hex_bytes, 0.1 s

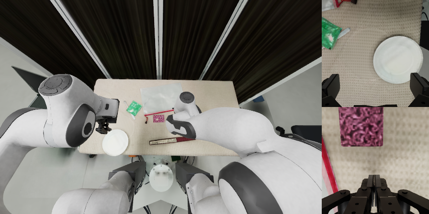R 124 823 241, 0 100 1, 0 1 -100, 1. L -243 559 143, -1 100 0, -2 0 -100, 85. Camera 866, 0 93 36, 100 0 0

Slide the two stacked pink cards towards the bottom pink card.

75D8087FA800800800FF4800800800800800800002
